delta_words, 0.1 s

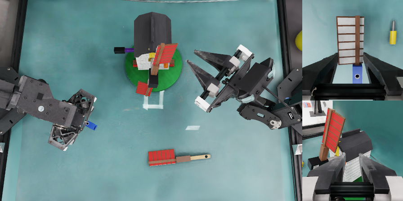R 86 552 216, -76 7 64, 64 -9 76, 21. L -220 725 100, -19 98 8, 47 2 88, 40. Camera 786, -2 98 22, 100 2 0

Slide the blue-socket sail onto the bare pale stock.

R left 8 up 9 near 5 tipaway 10 cw 1 tipright 4 open 5 L right 26 up 23 near 12 tipnear 2 cw 6 tipright 8 close 40
